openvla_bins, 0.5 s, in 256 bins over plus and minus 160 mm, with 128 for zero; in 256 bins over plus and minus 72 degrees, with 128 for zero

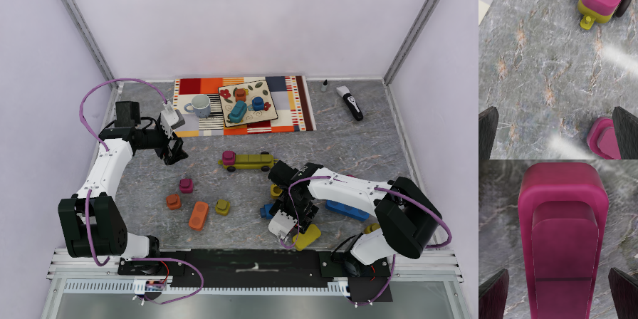R 180 168 957, -6 60 79, -83 -48 30, 67. L -185 -44 939, 72 -8 69, 50 75 -43, 75. Camera 951, -3 -49 -87

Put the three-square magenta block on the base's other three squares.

128 128 128 128 128 128 199 128 128 128 128 128 128 221
